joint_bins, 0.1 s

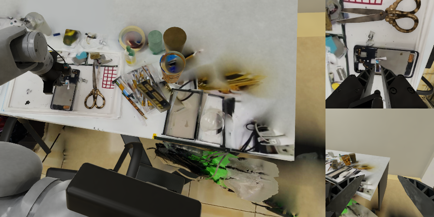R joints -146 -45 137 -78 55 -15 68, 250 -506 223, 85 45 -27, 47 -88 0, 78. L joints 68 -12 -32 -91 -4 25 -52, 286 431 28, 0 0 -100, -95 -30 0, 14. Camera 96 -15 864, 25 8 -97, 31 -95 0

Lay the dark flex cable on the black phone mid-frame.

128 128 128 128 128 128 128 255 128 128 128 128 128 128 128 93
